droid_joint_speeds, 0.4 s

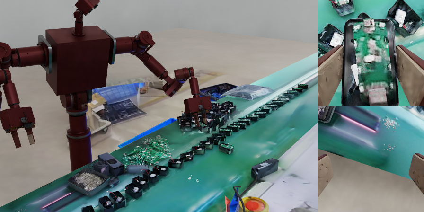R joints 152 -59 -87 -115 41 130 -23, 488 -413 228, 46 3 -89, 57 -78 27, 74. L joints 40 56 -60 -102 -37 87 -27, 548 475 118, 44 -9 -89, -10 -99 5, 42. Base. Head 44 51. Camera 1852 -704 854, -77 53 -34, 57 82 0

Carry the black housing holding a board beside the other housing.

[0.00, 0.00, 0.00, 0.00, 0.00, 0.00, 0.00, 0.00, -0.43, 0.51, 0.10, 0.92, 0.38, -0.14, -0.22, 0.59, 0.000, 0.000, 0.002, 0.00, 0.00]
